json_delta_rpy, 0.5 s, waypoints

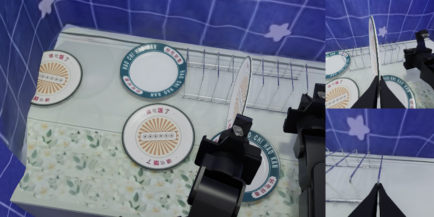R 569 -249 86, 93 -2 -37, 0 -100 6, 2. L 403 -76 214, 91 -22 -36, -24 -97 0, 3. Camera 110 19 811, 47 7 -88, 15 -99 0

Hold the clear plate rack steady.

{"right": {"position": {"x": -1.4, "y": -0.1, "z": -1.9}, "rotation": {"roll": 0.2, "pitch": 0.5, "yaw": 0.0}, "grip": 0.00}, "left": {"position": {"x": 31.7, "y": -5.2, "z": -26.4}, "rotation": {"roll": -0.2, "pitch": 0.0, "yaw": 0.8}, "grip": 0.00}}
